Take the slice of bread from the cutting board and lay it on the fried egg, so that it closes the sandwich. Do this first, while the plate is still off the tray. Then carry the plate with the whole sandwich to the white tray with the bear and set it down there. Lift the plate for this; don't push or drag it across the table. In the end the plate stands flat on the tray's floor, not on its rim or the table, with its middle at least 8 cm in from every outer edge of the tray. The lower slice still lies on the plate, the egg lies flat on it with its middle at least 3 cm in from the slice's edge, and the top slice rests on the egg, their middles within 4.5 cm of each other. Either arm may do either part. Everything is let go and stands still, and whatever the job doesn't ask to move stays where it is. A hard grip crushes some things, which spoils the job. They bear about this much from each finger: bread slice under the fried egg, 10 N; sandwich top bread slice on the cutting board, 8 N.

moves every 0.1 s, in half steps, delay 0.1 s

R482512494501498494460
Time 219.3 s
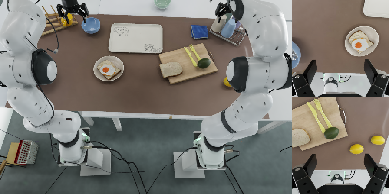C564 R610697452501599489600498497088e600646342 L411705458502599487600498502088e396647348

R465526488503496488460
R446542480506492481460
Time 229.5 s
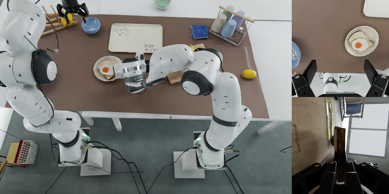C564 R541752429591522536520402509010e558665356 L411705458502599487600498502088e396647348

R498504502
R498504502
R496504502
R496504502
R498504502
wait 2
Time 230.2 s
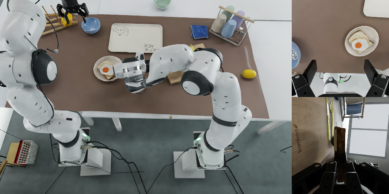C564 R541752430591522536521403509010e558665356 L411705458502599487600498502088e396647348

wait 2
R482500498500492500500
R466500497500484500500
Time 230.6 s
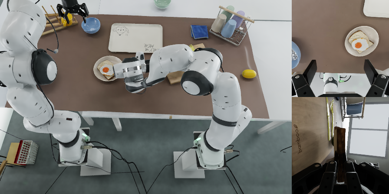C564 R541752430591523536521403509010e557665356 L411705458502599487600498502088e396647348

R438500494502472500500
R418496494502460498500
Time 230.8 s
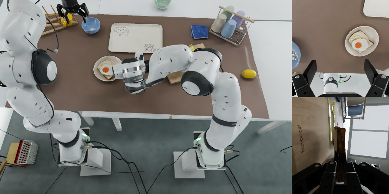C564 R538753430589524538522403509010e557665356 L411705458502599487600498502088e396647348

R404494492502452496500
R402494490501450494500
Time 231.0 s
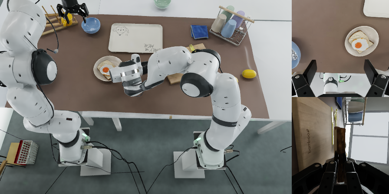C564 R532753429585524546522403510010e556665354 L411705458502599487600498502088e396647348

R428492493499460494500
R430492495499458494500
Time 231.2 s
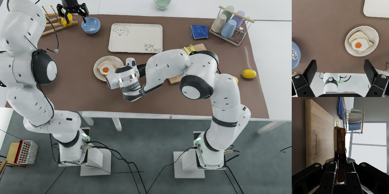C564 R524753428579523556521403511010e554665352 L411705458502599487600498502088e396647348

R426490499499456494500
R440490500499462494500
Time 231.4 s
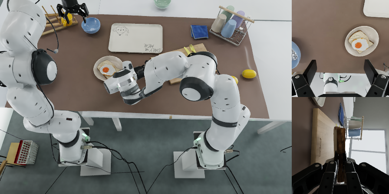C564 R518753428574523563520403513010e554664351 L411705458502599487600498502088e396647348

R432488495499460494500 L497514486503496494460
R424488494499456494500 L497530474505492488460
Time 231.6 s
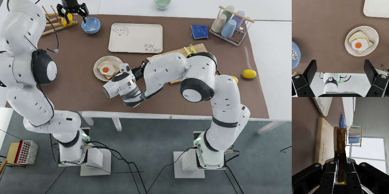C564 R513753427568523570518403514010e553664350 L411705458502599487600498502087e396647348

R434488495499462494500 L497532470505492486460
R434488493501462492500 L495546451508488479460
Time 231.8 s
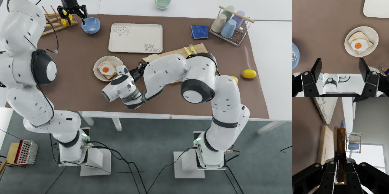C564 R507753427561523576517403516010e553663348 L410707458504599488600496503064e396647347

R432488493501460492500 L494554435513484473467
R434490493501462494500 L493556429513484473477
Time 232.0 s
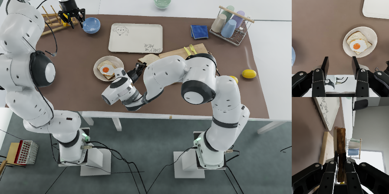C564 R502753427555523581515403517010e553663347 L410710456509599489599492506042e395646344

R433490491501460494500 L490564417515484471487
R431488491501460494500 L491566413515482469500
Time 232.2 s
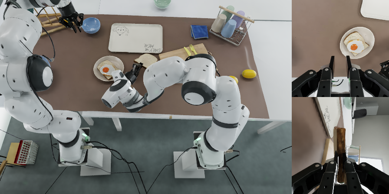C564 R496754426547522585514403518010e553663347 L409715452515598491598486510024e395645338

R430488493501460492500 L495566415517482470500
R429488491501460492500 L495570413517482470500
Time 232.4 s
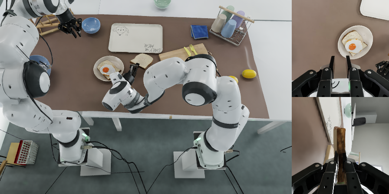C564 R490754426539522589512403519010e553662346 L409720447522597495597478514024e394644331

R427488491503460492500 L495570415517482468500
R429488491503460492500 L496568417517482470500
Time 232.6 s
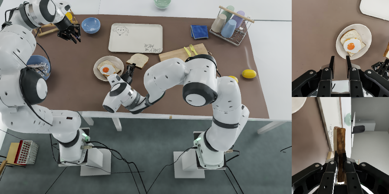C564 R485754426531522593510402520010e553662345 L408725442530596499594471518024e393644324

R429488489503460494500 L494568419517480470500
R427488489503460494500 L496566419519480468500
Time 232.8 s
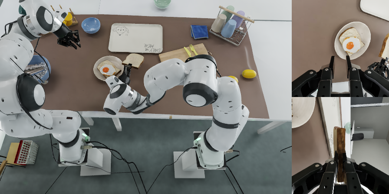C564 R479754425522521595508402520010e553662345 L407730437537593503591464522024e392645318

R429488489503462494500 L496562423519480470500
R429486489503462492500 L499566426519482470500
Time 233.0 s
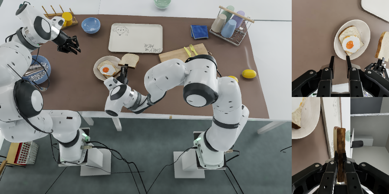C564 R473754425513521597506402521010e554661345 L406736433543590508586456525024e392645312

R429488489503462492500 L501568428519482472500
R429488489503460492500 L505572430519482472500
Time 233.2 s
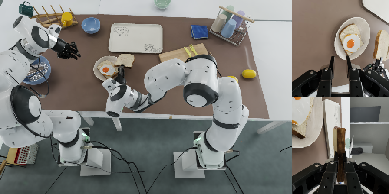C564 R467754424504521598504402521010e554661345 L406741428549586512582449527024e391647307

R429490489503460494500 L516578445517484476500
R429492491503460494500 L524580458514486479500
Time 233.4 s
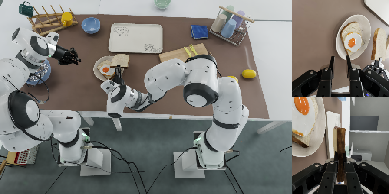C564 R461753423495521598502402521010e554661345 L406747423554582517577443529024e390648303

R434494495503462494500 L533578471512488483500
R432506497505462494500 L539572488509492489500
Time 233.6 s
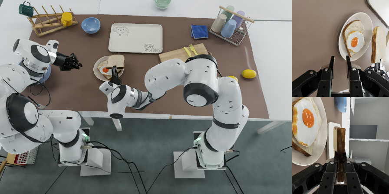C564 R455754421485521597499402521010e554661345 L406753420558579521573439530024e389648301

R432514497504464496500 L540562498507496493500
R446518501502472496500 L532546505504498496500
